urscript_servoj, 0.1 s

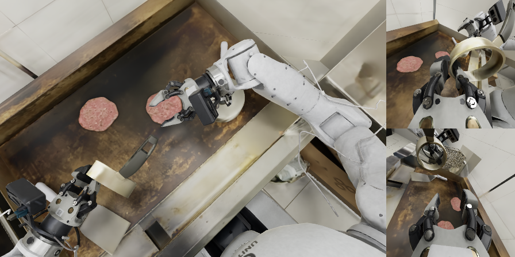R joints -49 -49 65 -100 -62 -57 1, 457 -63 246, 21 97 -7, 85 -15 51, 50. L joints 47 -27 -50 -103 0 -37 -23, 449 128 235, 32 -94 -14, -90 -35 28, 6. Camera 277 -14 752, 19 -17 -97, -67 -74 0
servoj([-0.8475, -0.8539, 1.1296, -1.7431, -1.0735, -0.9880, 0.0208]) # right
rq_move(148) # right
servoj([0.8164, -0.4765, -0.8706, -1.8057, -0.0034, -0.6539, -0.3984]) # left
rq_move(243) # left

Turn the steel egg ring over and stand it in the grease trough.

servoj([-0.6595, -0.9051, 0.9182, -1.5623, -1.2989, -1.0022, -0.3507]) # right
rq_move(149) # right
servoj([0.8178, -0.4761, -0.8729, -1.8048, -0.0016, -0.6549, -0.3944]) # left
rq_move(255) # left
